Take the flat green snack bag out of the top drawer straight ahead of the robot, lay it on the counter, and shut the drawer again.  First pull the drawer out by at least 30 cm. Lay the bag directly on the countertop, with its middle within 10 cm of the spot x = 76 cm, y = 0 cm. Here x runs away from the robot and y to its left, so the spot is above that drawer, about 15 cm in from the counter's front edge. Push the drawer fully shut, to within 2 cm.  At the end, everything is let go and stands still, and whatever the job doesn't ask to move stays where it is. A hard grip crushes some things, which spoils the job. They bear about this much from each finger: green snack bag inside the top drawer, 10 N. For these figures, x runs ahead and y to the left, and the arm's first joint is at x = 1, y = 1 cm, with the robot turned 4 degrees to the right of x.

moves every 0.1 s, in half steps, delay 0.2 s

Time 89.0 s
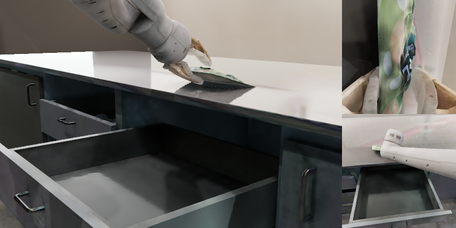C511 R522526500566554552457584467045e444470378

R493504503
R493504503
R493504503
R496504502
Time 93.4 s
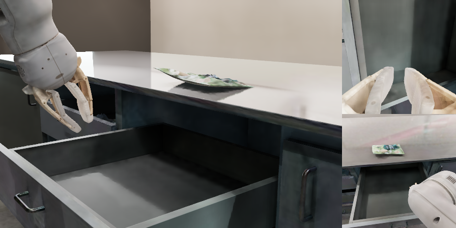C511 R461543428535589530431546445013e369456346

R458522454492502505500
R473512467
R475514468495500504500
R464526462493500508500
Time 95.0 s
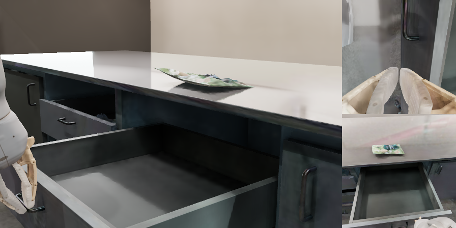C511 R443576409526595520425533442000e364456348

R537506532
R547502542503500499500
R556500547504500498500
R537496536
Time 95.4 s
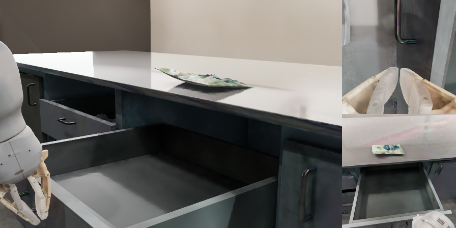C511 R448580414525595519425532442000e378456349

R537496536508498495500
R554496539508500491500
R557498548508500491500
R538498534506498494500
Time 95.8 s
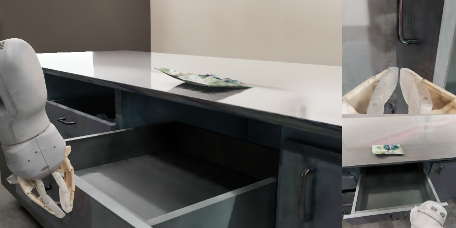C511 R458579421529593523427537443000e390456349

R539498533506498494500
R554496542508500491500
R561496553509500489500
R541496536507500492500
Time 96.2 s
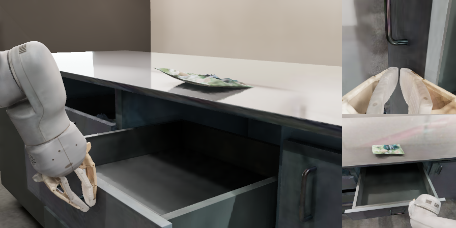C511 R467579428534590527429544444000e400457351

R539498535506498494500
R554496542508500491500
R560498548508500491500
R540498531506500494500
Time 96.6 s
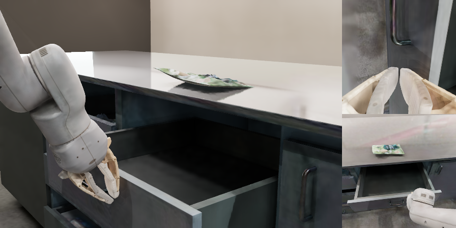C511 R477579436540586532433551446000e410459353

R542496535506500494500
R554496542508500491500
R560500548508500491500
R541500529506500494500
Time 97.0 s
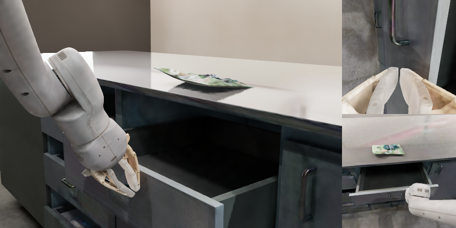C511 R486579444545582536436557449000e419461356

R542498532506500494500
R555496540508500491500
R560498548508500491500
R541500529506502494500
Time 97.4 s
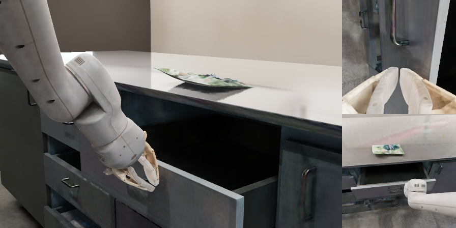C511 R495578451549578539439563451000e428464360

R543498533506502494500
R553496536505500491500
R550498537505500491500
R530500520
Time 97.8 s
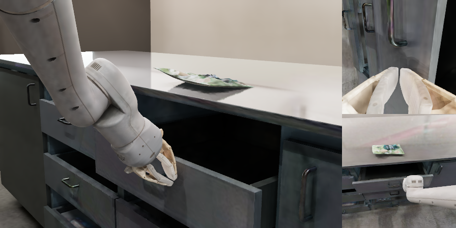C511 R505578459553574542443568454000e436468363

R525498517
R531494519504500498500
R528496519
R520498510
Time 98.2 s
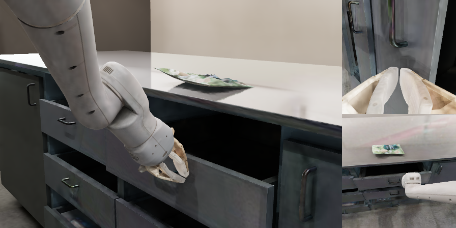C511 R510578463554572544444570455000e441470366

R517496510
R517496510502500497500
R517496510
R515496509
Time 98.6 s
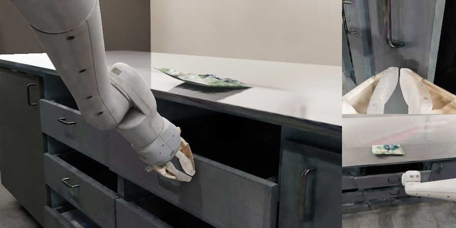C511 R513579465555571544444570456000e443472368

R516494508
R516494508
R515494507
R514494508
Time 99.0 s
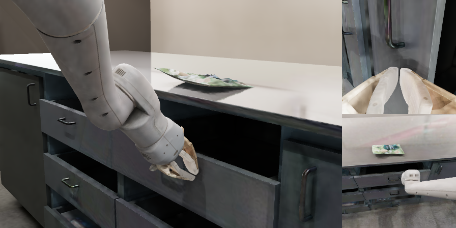C511 R514579466555571544445571456000e444472368

R511496504
R508496502
R506494501
R506494501
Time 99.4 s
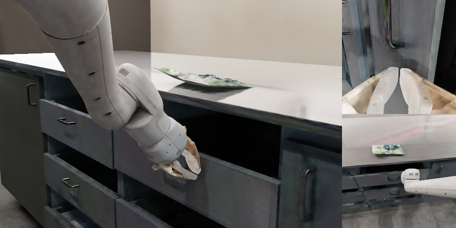C511 R515579467555571544445571456000e445473369

R507494500
R505494499
R504496500
R504496500
R504496500
R503496499
R503496499
R504496500
R504496500
R503496499
R503496499
R504496500
R480488483
R458482465
R458482465
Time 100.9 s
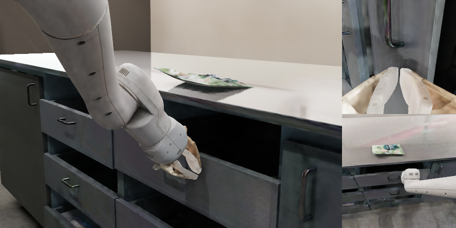C511 R515578466555571544445571456000e443472368

R458478465501500498528
R450474463501500498528
R449470460500500500519
R464478474
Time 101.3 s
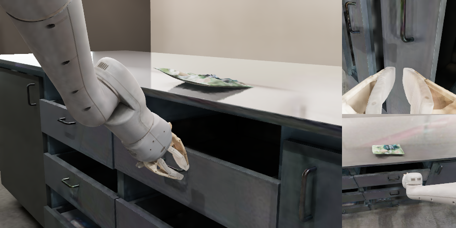C511 R505574459556570545445572456024e435468362

R474480477501500498533
R469484477500500500533
R473484479500500500519
R477486484
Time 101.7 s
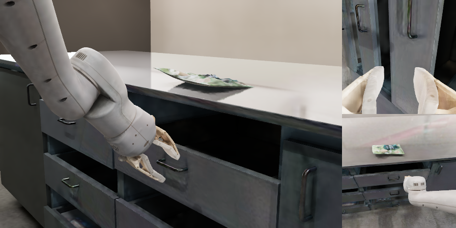C511 R499570453556570545445571457056e426464358

R480490486
R484492488
R486494492
R489494491
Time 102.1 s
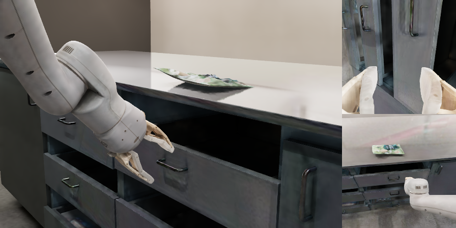C511 R495567451556570545445572457059e420462356

R488496493
R488496493
R488498493
R491498492
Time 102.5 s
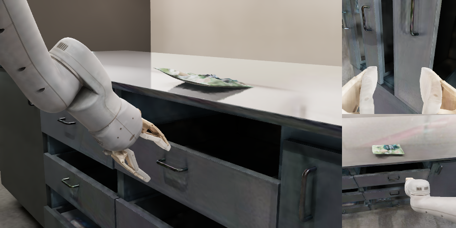C511 R494566450556570545445572457059e417461355

R493500496
R494500499
R496502500
R497502498
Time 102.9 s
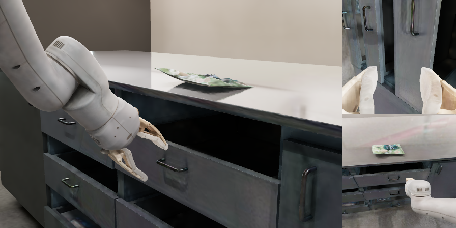C511 R493565449556570545445572457059e415461354

R497502498
R497502498
hold
hold
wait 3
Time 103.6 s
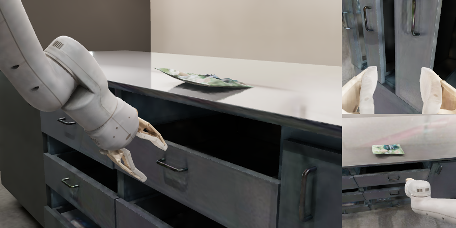C511 R493566449556570545445572457059e415461354

hold
hold
hold
hold
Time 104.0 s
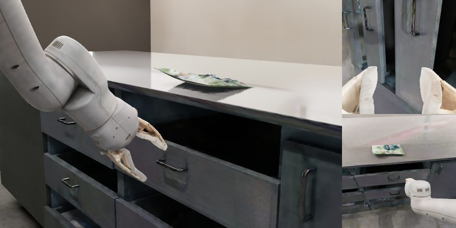C511 R493566449556570545445572457059e415461354

hold
hold
hold
hold
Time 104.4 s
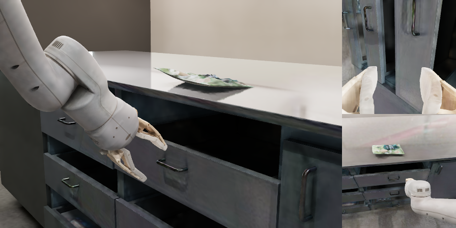C511 R493566449556570545445572457059e415461354

done
